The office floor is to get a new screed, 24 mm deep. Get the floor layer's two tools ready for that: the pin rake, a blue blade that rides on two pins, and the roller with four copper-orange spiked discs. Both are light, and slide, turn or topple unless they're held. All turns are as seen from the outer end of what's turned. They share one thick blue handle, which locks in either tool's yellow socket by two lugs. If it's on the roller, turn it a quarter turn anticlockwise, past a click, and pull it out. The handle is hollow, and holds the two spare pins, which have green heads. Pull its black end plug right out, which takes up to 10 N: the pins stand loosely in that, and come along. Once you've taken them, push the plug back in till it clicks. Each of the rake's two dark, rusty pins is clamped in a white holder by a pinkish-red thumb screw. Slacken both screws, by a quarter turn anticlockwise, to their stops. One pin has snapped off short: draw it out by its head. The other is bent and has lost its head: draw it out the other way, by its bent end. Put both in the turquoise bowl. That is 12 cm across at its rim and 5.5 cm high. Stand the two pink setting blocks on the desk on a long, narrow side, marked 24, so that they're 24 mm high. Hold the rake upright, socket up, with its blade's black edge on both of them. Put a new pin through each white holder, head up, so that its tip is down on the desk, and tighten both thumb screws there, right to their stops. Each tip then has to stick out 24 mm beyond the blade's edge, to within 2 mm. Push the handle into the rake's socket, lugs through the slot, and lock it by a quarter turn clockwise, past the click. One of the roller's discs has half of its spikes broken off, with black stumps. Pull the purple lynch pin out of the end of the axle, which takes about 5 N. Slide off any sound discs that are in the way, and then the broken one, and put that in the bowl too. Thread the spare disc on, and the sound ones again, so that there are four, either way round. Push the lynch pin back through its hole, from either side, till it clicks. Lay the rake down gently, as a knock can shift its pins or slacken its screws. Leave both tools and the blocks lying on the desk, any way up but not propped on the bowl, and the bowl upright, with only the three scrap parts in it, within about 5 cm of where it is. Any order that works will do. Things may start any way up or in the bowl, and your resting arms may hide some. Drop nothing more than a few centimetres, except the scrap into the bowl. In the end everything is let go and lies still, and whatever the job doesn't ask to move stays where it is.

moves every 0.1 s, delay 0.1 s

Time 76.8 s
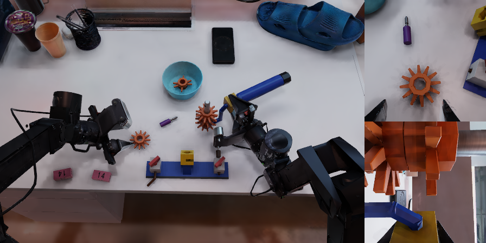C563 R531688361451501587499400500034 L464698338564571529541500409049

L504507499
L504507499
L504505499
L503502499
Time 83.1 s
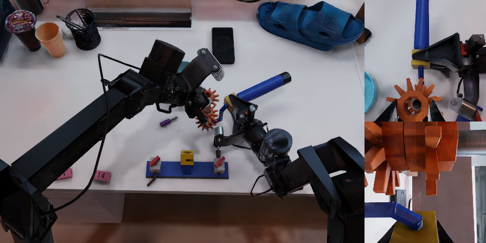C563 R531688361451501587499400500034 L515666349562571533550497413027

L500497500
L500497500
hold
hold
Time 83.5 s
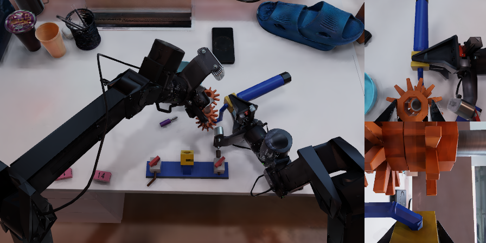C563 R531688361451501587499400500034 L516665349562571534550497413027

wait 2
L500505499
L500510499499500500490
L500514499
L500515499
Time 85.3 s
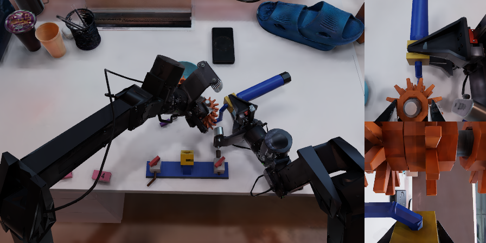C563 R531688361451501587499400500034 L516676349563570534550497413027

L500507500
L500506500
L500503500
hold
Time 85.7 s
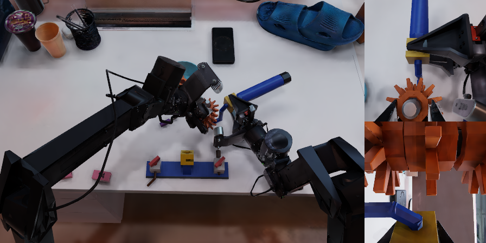C563 R531687361451501587499400500034 L516678349563571533550497413027

hold
hold
L500500500500500500519
L500500500500500500519
L500500500500500500514
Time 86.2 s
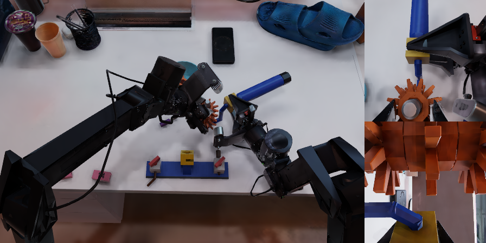C563 R531687361451501587499400500034 L516678349563571533550497413042

hold
hold
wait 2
L495485498
L491469496
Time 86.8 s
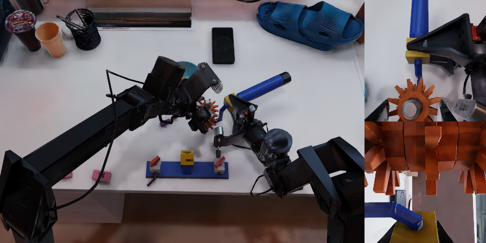C563 R531687361451501587499400500034 L516678349562571533550496413044

L479479496
L470496498
L468513499
L472518499501501502500
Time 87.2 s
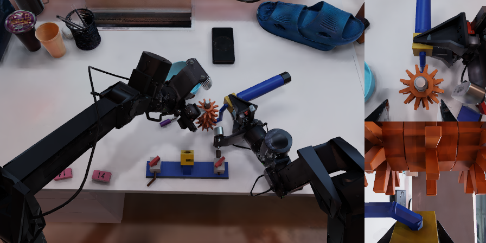C563 R531687361451501587499400500034 L506676348562572532551495414044

L474516501503502500500
L473518501503502500500
L481512501
L481511502502501500494
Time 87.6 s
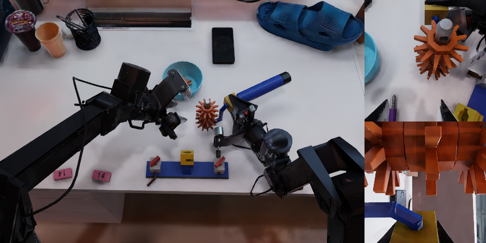C563 R531687361451501587499400500034 L498683348561572532550496413044

L478514501503501499494
L472520500
L479513502
L482511502503502500500
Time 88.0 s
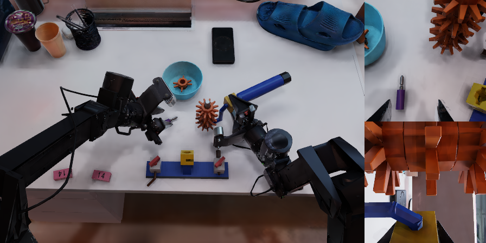C563 R531687361451501587499400500034 L487691348561572533551497414040

L482513500503502500500
L479517499
L481514501
L489509501
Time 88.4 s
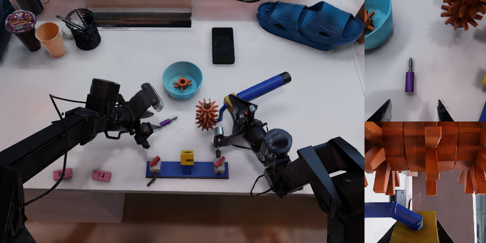C563 R531687361451501587499400500034 L481696348561572534550498413040

L497510501
L501510503
L503510503
L502509502
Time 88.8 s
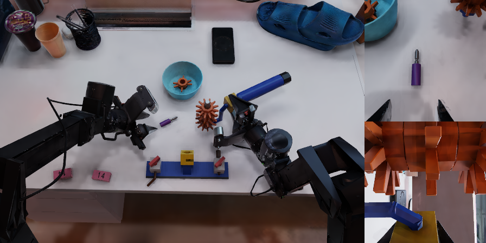C563 R531687361451501587499400500034 L479700349561571534550499413040

L503507502
L503507501
L503507501
L502507502
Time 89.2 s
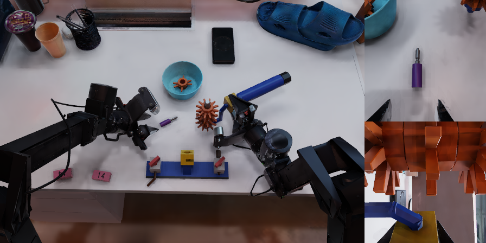C563 R531687361451501587499400500034 L480703350561571534549499413040

L501505501
L501502500
hold
hold
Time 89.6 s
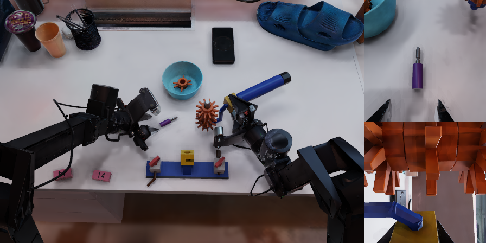C563 R531687361451501587499400500034 L480704350562571534549499413040

hold
L509508504
L517516509500501500500
L517517509
L512513509
L506507509
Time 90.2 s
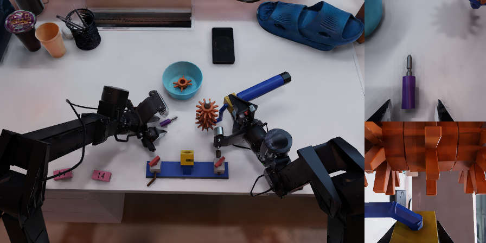C563 R531687361451501587499400500034 L486710352563571532547498412040

L504504507
L501503503500498501466
L499503501500498502466
L498503500499499502479
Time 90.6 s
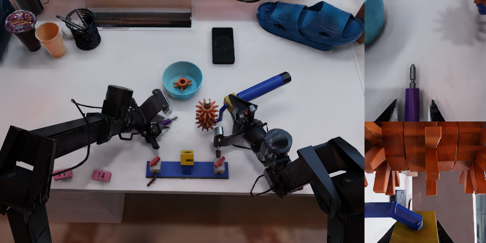C563 R531687361451501587499400500034 L487711354563570534547500412012

L498503500499499502494
L498503499499499501495
L498503499499499501495
L497487499
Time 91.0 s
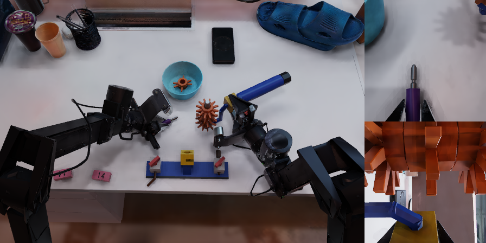C563 R531687361451501587499400500034 L487711354563570533547499412012

L497471498
L500455495
L505444496
L508444491
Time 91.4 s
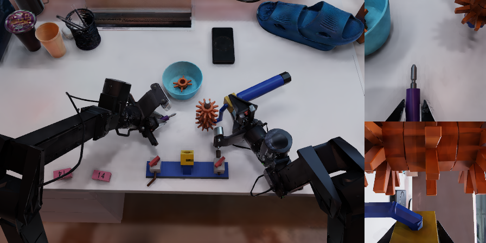C563 R531687361451501587499400500034 L487701353562572533548499412012

L509445488
L513448483
L517451479
L520469478
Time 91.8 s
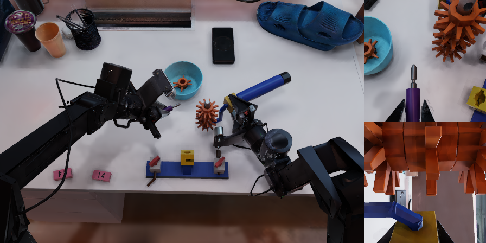C563 R531687361451501587499400500034 L491681348562571533548500412012

L518486483
L514496488500499499490
L510497491
L509493494502499498490
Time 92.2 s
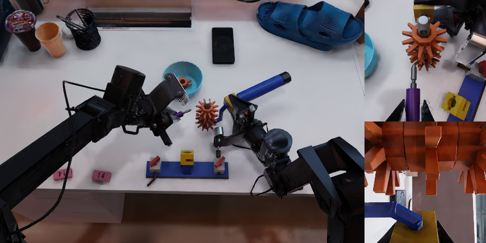C563 R531687361451501587499400500034 L497678341561572531547498412012

L507492497503499498490
L507493501502500498490
L507493505
L508493506
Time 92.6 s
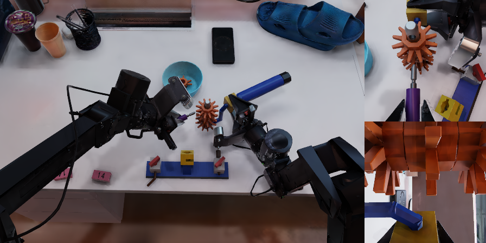C563 R531687361451501587499400500034 L500677340562572532547499412012

L509495505
L507496505
L504496504
L502495503
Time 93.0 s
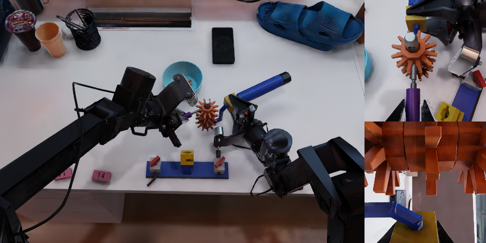C563 R531687361451501587499400500034 L502677341562571532547499412012

L502495502
L502495502
L501496502
L501496502
L501496502
L501497502
L500498502
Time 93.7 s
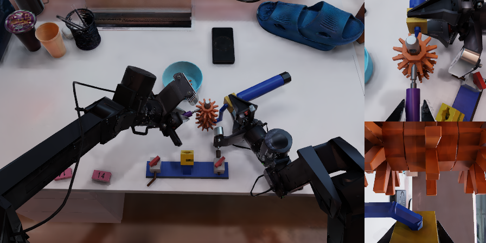C563 R531687361451501587499400500034 L503676342562571533547499412012

L500499501
hold
L502500501
L504501502500499500490
L506502503
L506503503
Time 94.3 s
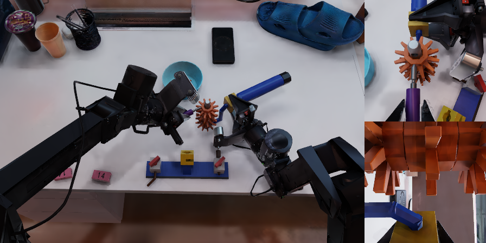C563 R531687361451501587499400500034 L504676342562571533548499412012

L503502502
hold
L502500501
L504500502
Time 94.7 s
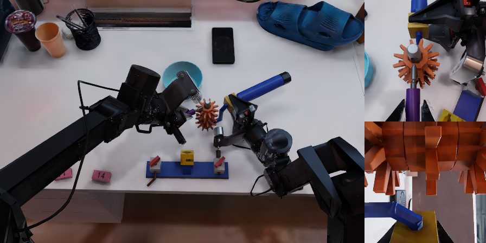C563 R531687361451501587499400500034 L504676343562571534548499412012

L506500502
L505501502
L506501503
L508502504
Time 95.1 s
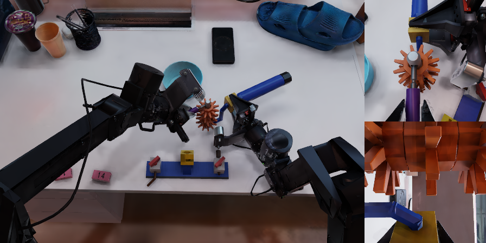C563 R531688362451501587499400500034 L507675344563570534548499412012

L508502504
R498500499 L507502503
R496499498 L507502502
R494499497501497500490 L508502502
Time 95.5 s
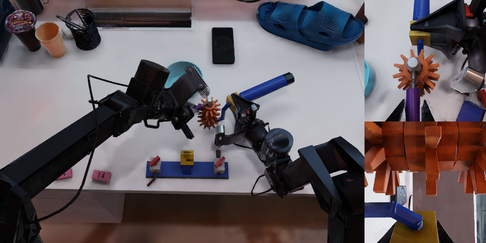C563 R533688362454501589499400501034 L509676346562571534549499413012

R493499496501496500490 L509502503
R494499497501497500490 L508502503
R497499499 L505502502
R500499500 L502502501
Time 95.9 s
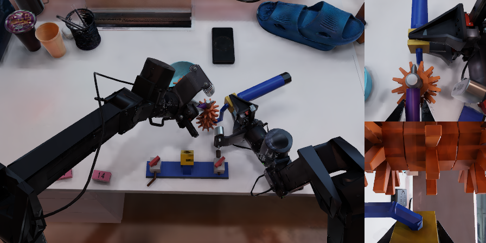C563 R531688362452501587499400501034 L511676347562571533548499412012

L502502500
L502502500
R499499499 L502501500
R499499499 L502501500
R499499499
R499499499
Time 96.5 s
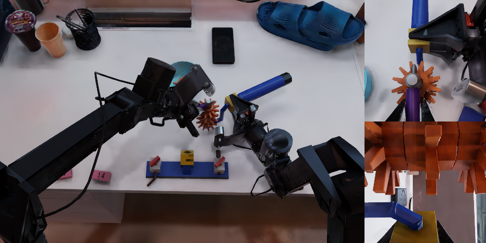C563 R532688362452501588499400501034 L511676347562571534548499412012

R499498499
R498499499
R498499499
R498498499
R498498499
R498499499
R498499500
R498498500 L495500497
R498499499 L489501494
L485501492
L484501492
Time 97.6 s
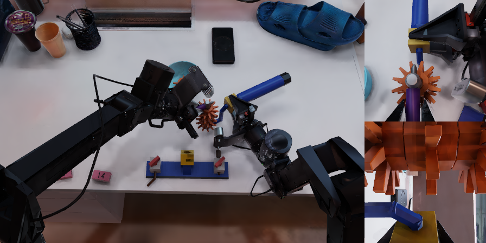C563 R530688361450501586498400500034 L510676345563570534548499412012

R505500503 L485501493
R508501504499503501490 L488502495
R510502505498505501490 L488503495
R510502506498505501490 L486503495
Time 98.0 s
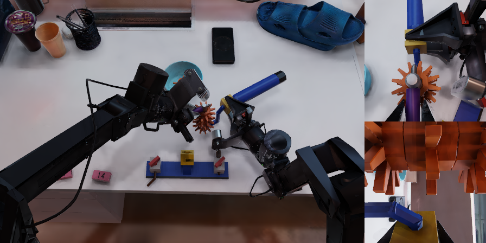C563 R528687360447500585498400499034 L509675344564569534547500412012

R510503506498505501490 L484503494
R510503505498505500490 L483504493498498502490
R511503506498505500490 L483504494498498502490
R512504506498506500490 L485505495497498503490
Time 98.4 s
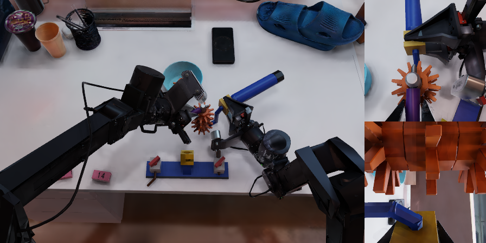C563 R527687359445499584499400498034 L508675343565567535547500412012

R512505506498506500490 L485506495496498503490
R511504506498506500490 L485506496496498504490
R504503502 L488505495496499503490
R487502494500494499490 L492502496498500502490
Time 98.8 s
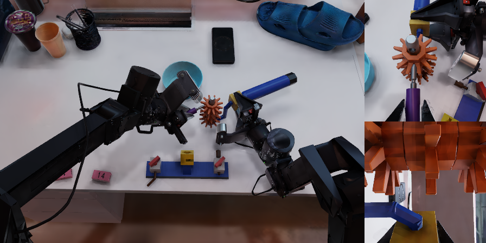C563 R535687363457500590500400500034 L505676343563569535549499413012

R480500491501490499490 L496499497
R487500493501493499490 L498498499
R496500497
R499500500
